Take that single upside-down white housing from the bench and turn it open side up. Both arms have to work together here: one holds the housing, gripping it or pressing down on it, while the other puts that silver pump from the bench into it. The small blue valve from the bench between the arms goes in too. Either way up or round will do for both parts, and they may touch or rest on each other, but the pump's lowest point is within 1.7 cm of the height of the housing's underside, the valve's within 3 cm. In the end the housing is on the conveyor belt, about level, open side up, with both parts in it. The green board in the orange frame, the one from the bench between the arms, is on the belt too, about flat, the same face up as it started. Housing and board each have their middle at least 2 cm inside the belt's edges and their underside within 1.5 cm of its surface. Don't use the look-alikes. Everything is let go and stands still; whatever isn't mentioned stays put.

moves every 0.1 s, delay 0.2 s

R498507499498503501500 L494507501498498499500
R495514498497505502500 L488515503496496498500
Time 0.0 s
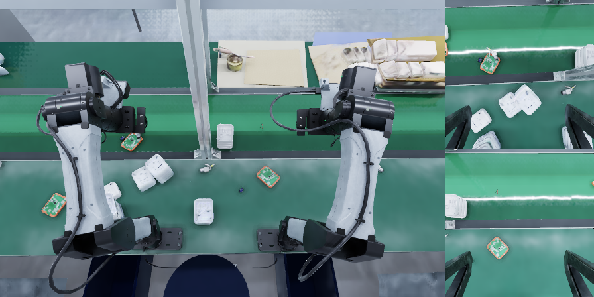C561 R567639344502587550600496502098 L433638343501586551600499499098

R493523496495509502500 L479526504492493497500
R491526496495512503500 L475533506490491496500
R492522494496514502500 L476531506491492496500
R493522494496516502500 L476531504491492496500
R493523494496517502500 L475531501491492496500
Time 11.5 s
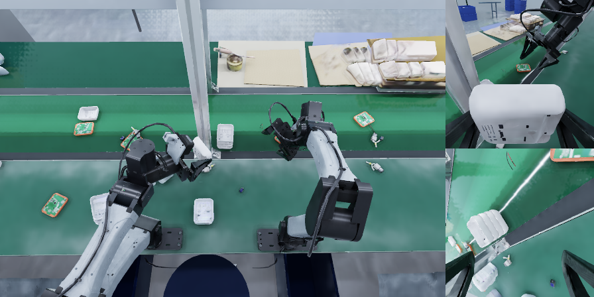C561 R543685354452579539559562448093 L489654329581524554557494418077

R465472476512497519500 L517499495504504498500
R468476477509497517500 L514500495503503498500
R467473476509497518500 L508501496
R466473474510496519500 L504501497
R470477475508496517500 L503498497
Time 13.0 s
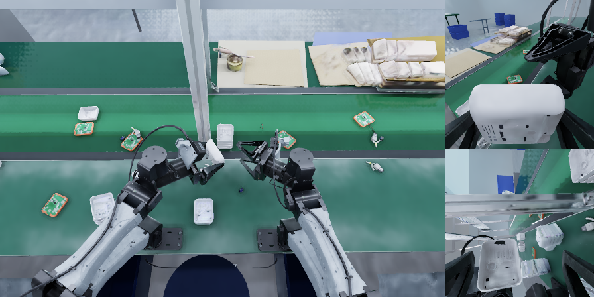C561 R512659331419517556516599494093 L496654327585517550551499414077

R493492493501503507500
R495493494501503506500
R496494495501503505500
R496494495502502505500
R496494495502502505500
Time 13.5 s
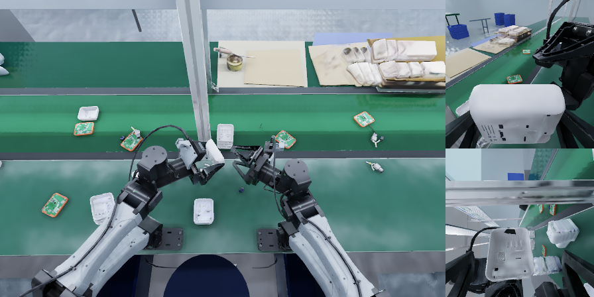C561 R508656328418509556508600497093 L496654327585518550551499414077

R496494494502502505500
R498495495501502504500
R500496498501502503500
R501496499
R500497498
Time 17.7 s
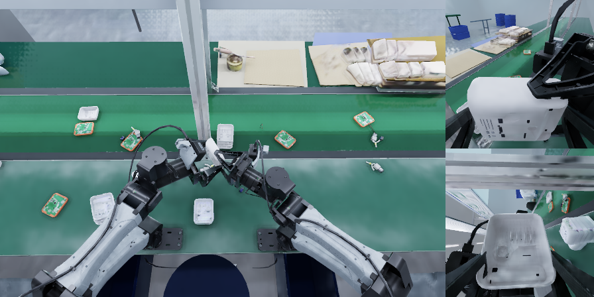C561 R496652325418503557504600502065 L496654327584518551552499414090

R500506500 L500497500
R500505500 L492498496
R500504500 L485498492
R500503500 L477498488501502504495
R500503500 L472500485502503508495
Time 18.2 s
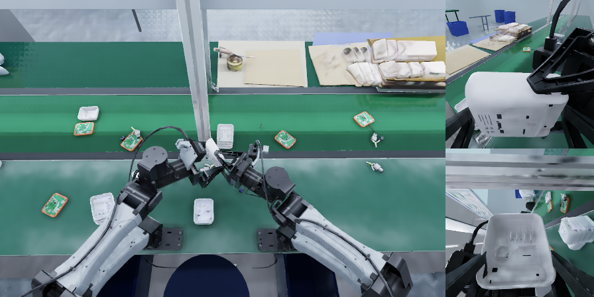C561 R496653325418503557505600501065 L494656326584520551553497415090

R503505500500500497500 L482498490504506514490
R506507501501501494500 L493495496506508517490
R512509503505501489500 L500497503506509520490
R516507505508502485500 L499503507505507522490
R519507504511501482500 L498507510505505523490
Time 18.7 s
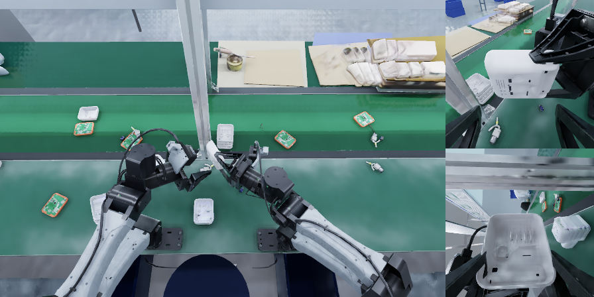C561 R498657325420511559512599499065 L486658322580539546551499414075

R518502503514499481500 L498508511506505524490
R518498504516498480500 L497510512505504524490
R518497504516498480500 L496512513505504525490
R518497503516498479500 L496514514504503525490
R518498504516498479500 L495515515504503525490
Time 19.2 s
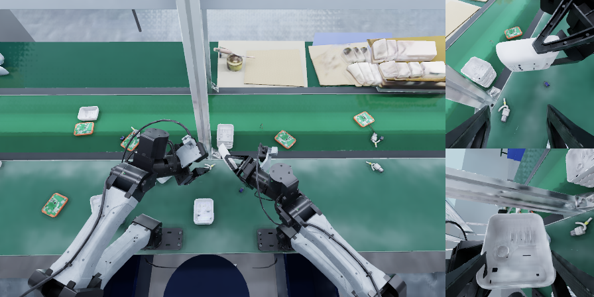C561 R508666328428527564540592505065 L486663325567563539543510410055

R518498505516498479500 L495517515503503525490
R519499505516498478500 L495518515503503524490
R519499505516498478500 L495520515502503524491
R520499507516498478500 L495521515502503525495
R521500508515499477500 L495522515502503525500
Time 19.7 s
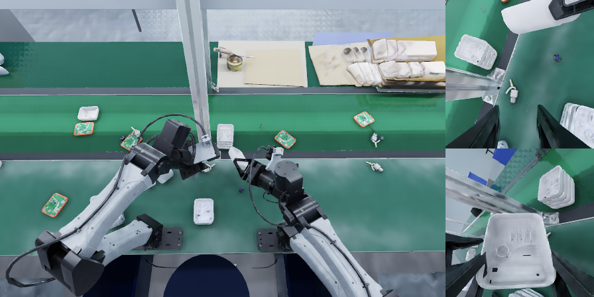C561 R517673329439539569565575515065 L485672328545583533533519408036

R522502507515500476500 L494523515502503525500
R523502508515500476500 L493524514501502525500
R525505509514502476500 L494525514501503525500
R525510509513502475500 L494526514501503524500
R526515508511502475500 L494526514501503524500
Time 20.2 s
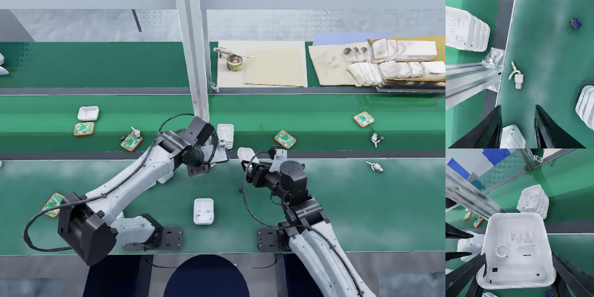C561 R525676332451544575583550525065 L485682332517595528522524405035

R527520507510503474500 L493528514500503525500
R527520507510503474500 L494529514500503525500
R523516506509503478500 L494529513501503521500
R519512506507503482500 L494525511502502516500
R515508505505502486500 L496519510502502511500
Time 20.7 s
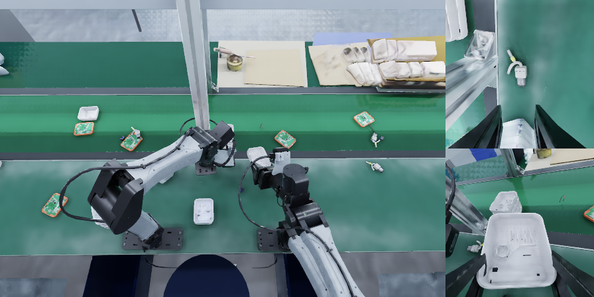C561 R535682334467545583594519527065 L484695336488597523510524403035

R512507504504502489500 L497516509502501508500
R510506503503502492500 L498514507501501507500
R508505502503501494500 L499512505501501505500
R507504502502501495500 L500510504501501503500
R506504502502501496500 L500510504
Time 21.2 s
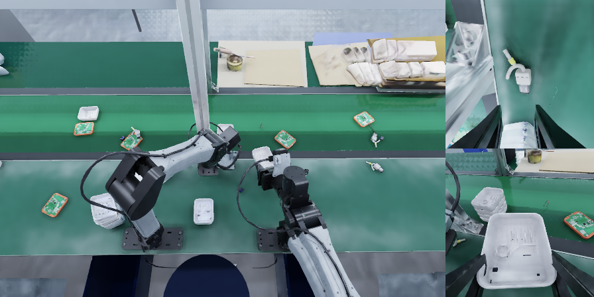C561 R538684335474545585596505527065 L483702338478595523507525403035

R505504502502501496500 L498511503
R506505502502502496500 L497513501
R506504502502502497500 L495514499499501503500
R504504501 L493512498499501504500
R503503501 L492511496498501504500
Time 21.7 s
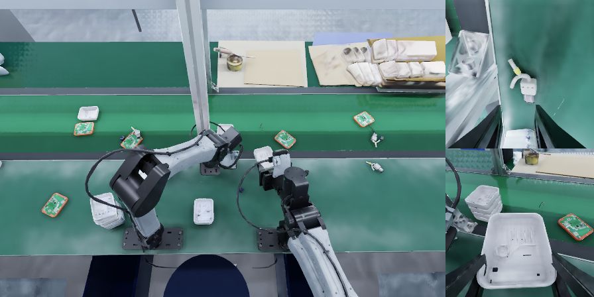C561 R540685336477544587596499526065 L485704341480595525507527404035

R503502501 L492509496498501504500
R502502501 L492509496498501504500
R502502501 L492509496498501504500
R501502501 L492509496498501504500
L493507497499501503500
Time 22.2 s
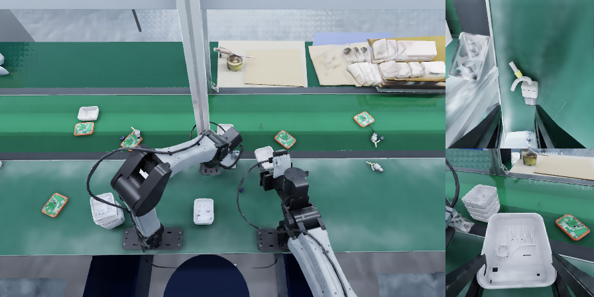C561 R541685336478544587597498526065 L484704341479594525507527404035

L496504498
L498502500
hold
hold
hold
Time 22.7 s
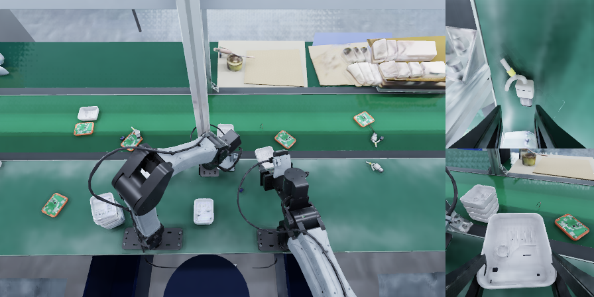C561 R541685336478543587597498525065 L483706340477594525505526404035

hold
L501506499
L502513498
L501518497
L500520496
L501514497499499500495
L501507497499499500495
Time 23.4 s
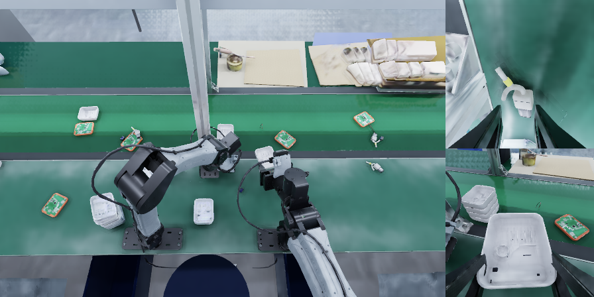C561 R541685336478543587597498525065 L483712340477594525505527404035

L501504498499499500490
L501504497499499500490
L501504497499499500490
L501503498500499500490
L501503498500499500491
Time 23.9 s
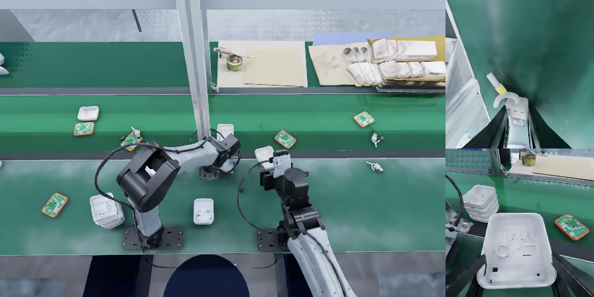C561 R541685336478543587597498525065 L483713340477594525505527404021

L501503498499499500495
L501503498499499500495
R499499498 L502493498499499500495
R498499496 L502483498499499500505
R497498494 L504470493500496498500
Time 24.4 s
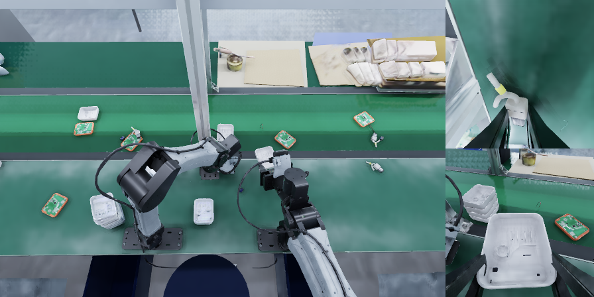C561 R541685336478543587597498525065 L483713340476594526506528404020

R497495493 L508457492502493496500
R498494494 L514453496505491492500
R498492493 L514452491508485489500
R497491491 L511456481508480488500
R498489493 L509466485506483490500
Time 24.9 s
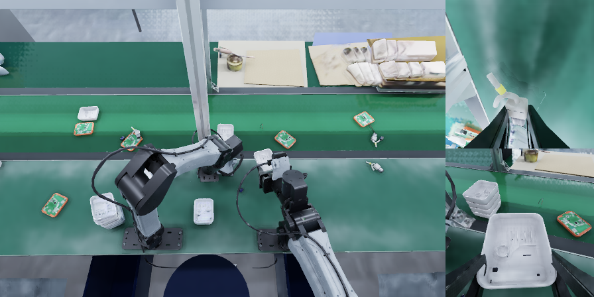C561 R540687334478546586596497526065 L481704333470594519512523404020

R498487492503502501500 L509469485507480489500
R497485490503503501500 L507470481506478489500
R495482487504503502500 L507467478505475488500
R496477486505504503500 L507467480505473487500
R497475486506506504500 L507470485504471486500
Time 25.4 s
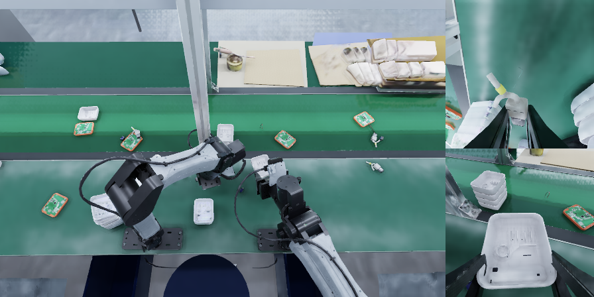C561 R536689328475549584595496530065 L481697322470594514535524410020

R498475486506507504500 L509471488504471486500
R500476487506509504500 L509472492503472485500
R501476488507511505500 L509472494503472485500
R501478489507512506500 L508473497502472485500
R500480491507513507500 L507473499502472486500
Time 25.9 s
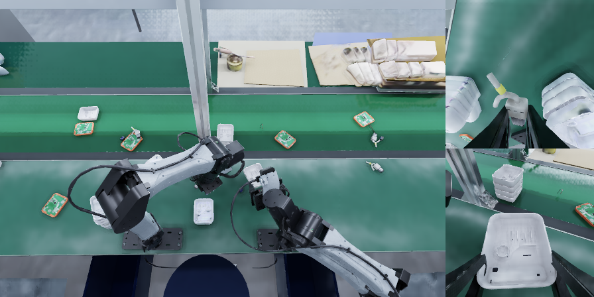C561 R530688319472550582593492536065 L481692315474596505565521427020

R498480493507514510500 L506474501501472486500
R495479493507513512500 L507474501501472486500
R491481493507512514500 L510473501500472486500
R486482492506511516500 L512473500500472487500
R483484491505509516500 L516473499500472488500
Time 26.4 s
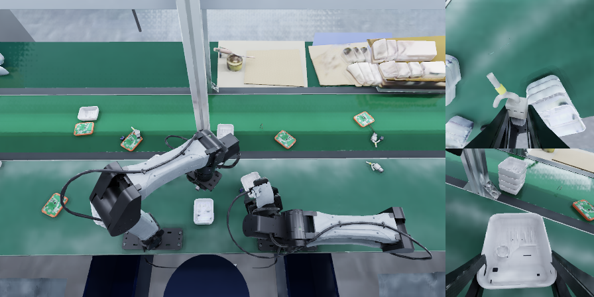C561 R528689312479550584593483532065 L482688314483598496587513453020

R481486490504508516500 L519474498499471489500
R480488490503506516500 L524475497499471490500
R479490489502505515500 L527476495498471491500
R480490490502504513500 L533479493496471493500
R480491490502503512500 L538480489495471495500
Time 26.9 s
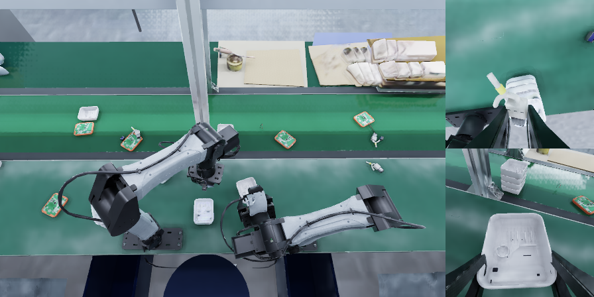C561 R523690307483547587596487526065 L488682313494599490599504485020

R481492491502502511500 L543481487494471496500
R482492491501501509500 L543481487494472496500
R485490494501500508500 L532482491495478496500
R486490494501500508500 L527485490496481497500
R488491495501499507500 L524488490497484497500
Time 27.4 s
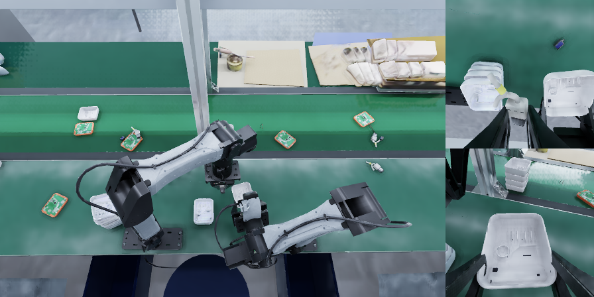C561 R519691305485546587597490522065 L503680309500598482599503516020

R488492494501499506500 L524490490497486497500
R488491495501499506500 L521490492497488496500
R489491496501499505500 L516488496499491496500
R489491496501499505500 L513490497500494495500
R489491496501499505500 L511492498501496495500
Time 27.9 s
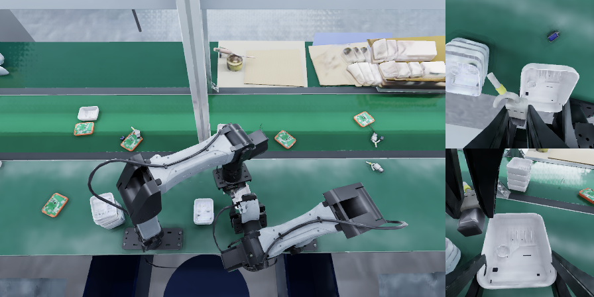C561 R518692304485546588597492521065 L509680305501597477595507532020

R489491495501499505500 L509495497501498496500
R490491495501498505500 L507497495500499497500
R489491495501498505500 L505499494
R490491496501499505500 L503502494
R490491496501499505500 L501500495
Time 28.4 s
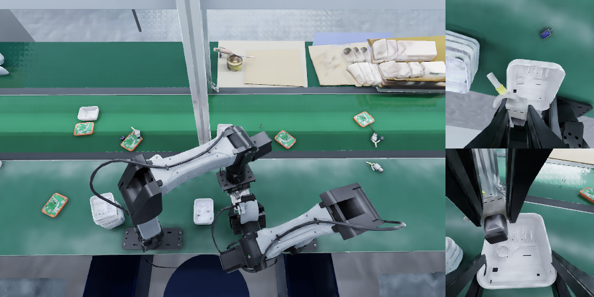C561 R517692303485546588597492521065 L513681304504598478594504535020

R490491496501499505500 L501497496
R491491497501498504500 L501495497
R491491497501498504500 L501495497
R492491497501498504500 L501495498
R493492498501498504500 L501495498
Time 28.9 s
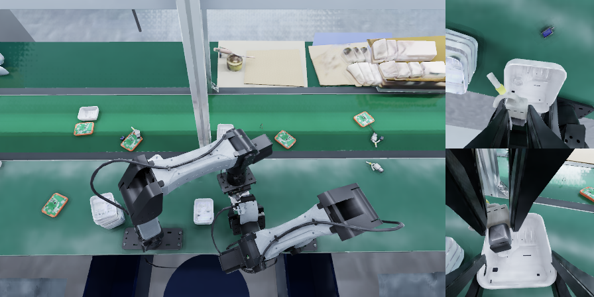C561 R516692303484545588598493521065 L513682303504597478593505535020

R496493499501499503500 L501495498
R497495500 L501495499
R498496500 L500495499
R500498501 L500495500
L500495500
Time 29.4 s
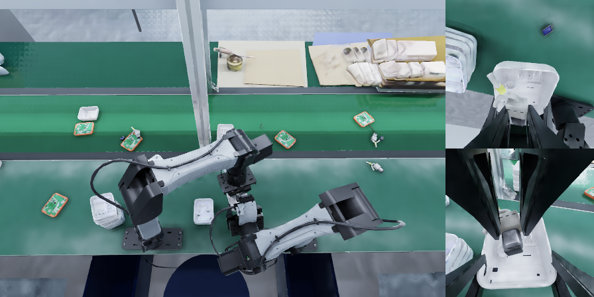C561 R514690302482545588597496522065 L513682303504597477593504535020

L501496500
L501496501
L500496500
L500497501
L501498501
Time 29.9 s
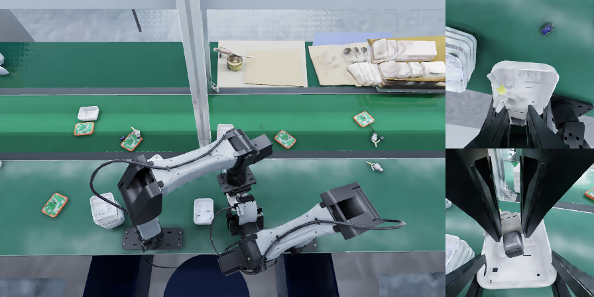C561 R514690302481544588597497522065 L513682303505597477593504535020

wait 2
L504503500500499500500
L506507500
L507513498
L506518496
L501524493498499503500
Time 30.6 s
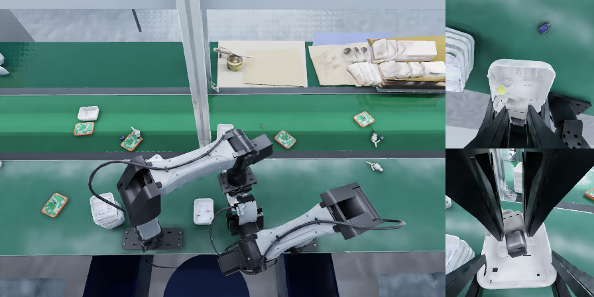C561 R514690302481544588597497522065 L515681303508597479594500535020

L497527492497498505500
L496522494497498505500
L496516496497498504500
L497513497498499504514
L496512497498499504505
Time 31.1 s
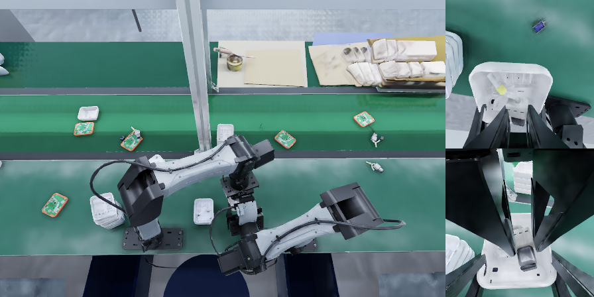C561 R514690302481544588597497522065 L516686302509597479594499535020

L496512497498499504500
L496512497498499504495
L497510498498499504500
L498508499499500503500
L499505499
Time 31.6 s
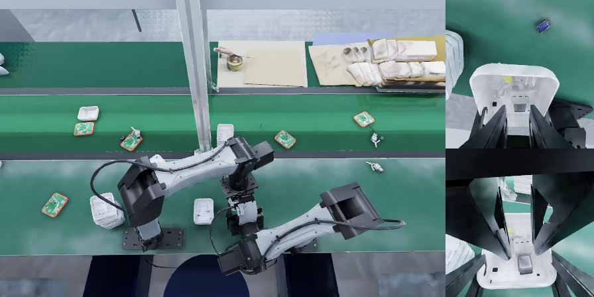C561 R514690302481544588597497522065 L516687301507597478593501536025

L500495503
L500487506
L499474514
L499461522502501497500
L501465522503501495500
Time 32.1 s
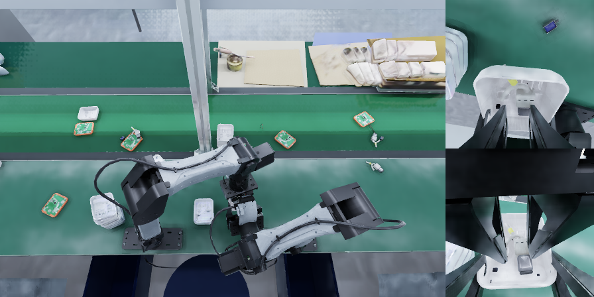C561 R514690302481544588597497522065 L514686300502597476593507536025

R501504506500502500500 L490473524505503493536
R502509511499504501500 L476478522506505494536
R503511514499505500500 L469476522507505494517
R508513522499507497500 L461476518509507493500
R511514529498510496500 L457481516511509493500
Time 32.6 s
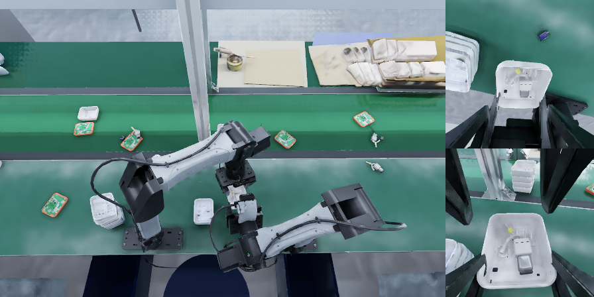C561 R514692305484545588598501518065 L510677308507597477593502536060

R514515532498510494500 L456486514511510495500
R516515533497510492500 L459488511512512497500
R518516534496510490500 L461490509513514498500
R518515535494510490500 L462492507514514499500
R518514536494507490500 L466492505514514501500
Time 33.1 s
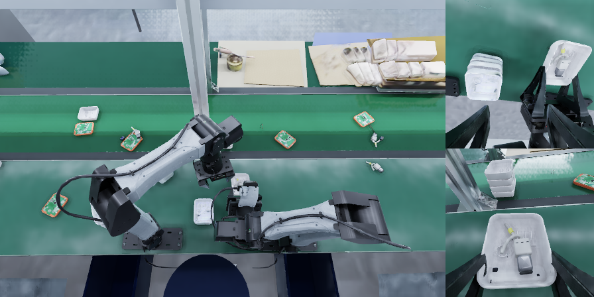C561 R519697319500547588600506497065 L495673311511598485596493527060

R517515536494505490500 L471493504514514501500
R517516535494503488500 L474494503514514502500
R511515522493500488500 L480495505512510502500
R509513523494499490500 L481494505512510502500
R508510530496500494500 L479495504512511502500
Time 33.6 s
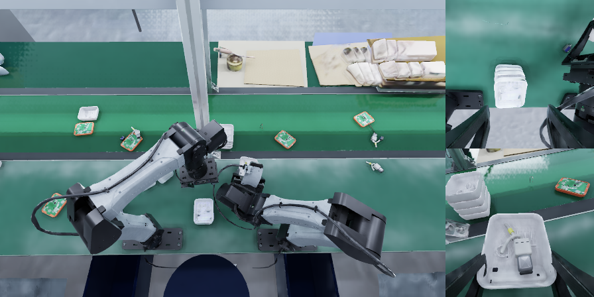C561 R526699334516549586598502480065 L485673309509600496599492511060

R511510537496501494500 L476495502513512502500
R507511524495498493500 L481494503512510502500
R503508526496497494500 L480494504512510502500
R502504534498497497500 L478495504512510502500
R505503542499498497500 L474495503513512502500
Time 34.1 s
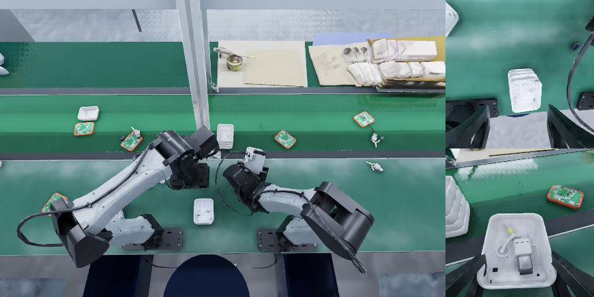C561 R531701346523548584597498475065 L479673308507600505600493498060

R499501532498497498500 L479494505512509502500
R497502533499496498500 L478495505512509502500
R498502538501497500500 L476496505512510502500
R502503545501498499500 L471495504513511502500
R499503533499497499500 L478494505511510502500
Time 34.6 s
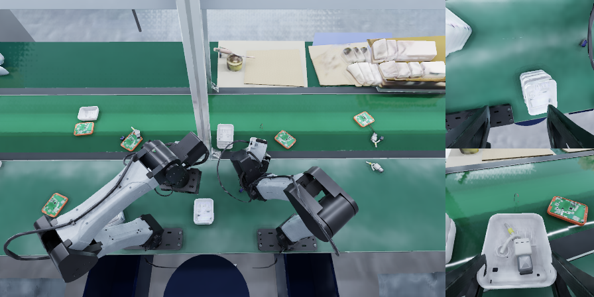C561 R536703360528547584595497470065 L471673307507599515599495486060

R497512531500496499500 L477495505511511502500
R497520532501496500500 L473496505512512503500
R498523527500497500500 L475496504511511503500
R496523517498496500500 L479495503511511502500
R493520512500496501500 L481496503509510503500
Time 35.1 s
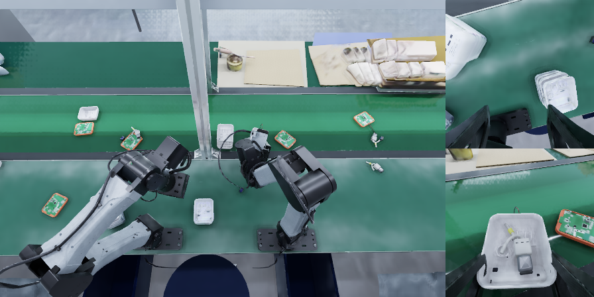C561 R539709371531545584595494469065 L463672307510596525597496475060

R493514510500496502500 L486497502507508502500
R494509507499497501500 L492496502505507502500
R494503507500497502534 L496497501503505501500
R494504507500497502534 L497497502503503501500
R494504507500497502518 L497497501503501500500
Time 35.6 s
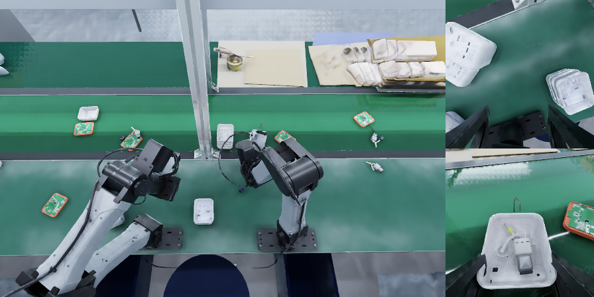C561 R539713372530545584595494469080 L458672308510595530595500468060

R494503507500497502500 L497497501
R495502505 L498498501
R496500504 L499498501
R497490503
R498480503
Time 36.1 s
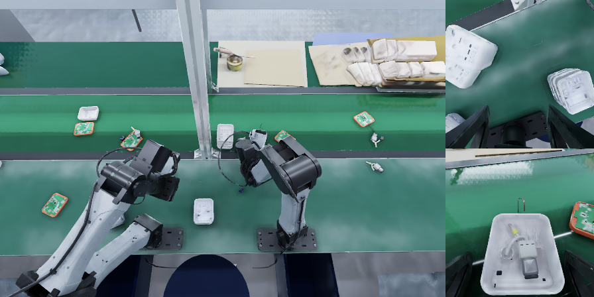C561 R537714374527546585596496471098 L458671308511594532594501467060

R502465501500500501495
R505449501501500504495
R505449502503500505490
R512467493500500509490
R519489480495500510490
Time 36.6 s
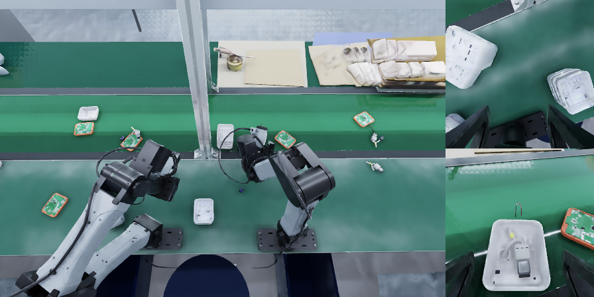C561 R539704373527550582596493472090 L458671308511594532594501466060

R525502470491500512490
R516506474493499510490
R511507470490500512490
R509508463486501513490
R507504470490502512490
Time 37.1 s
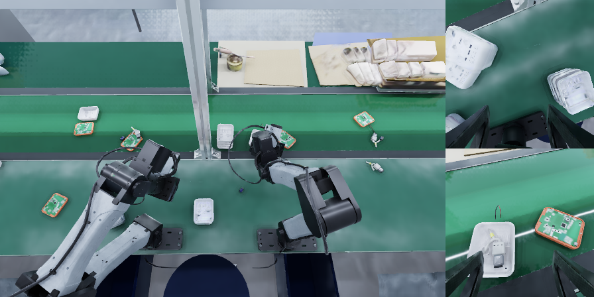C561 R548703365523562575596499472070 L458671308511594532594501466060

R498498473490504513490
R493501467485506512490
R486491469484509513490
R479478479488511514490
R472478479488512514490
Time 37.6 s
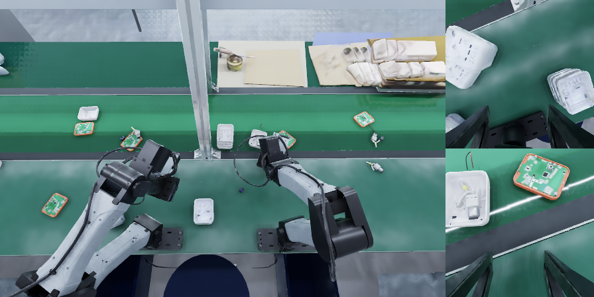C561 R550707348520583552594499466051 L458671308511594532594501466060

R469482476487513513490
R466487473486513512490
R465492472485513512491
R472496478489511510495
R471498478490511509500
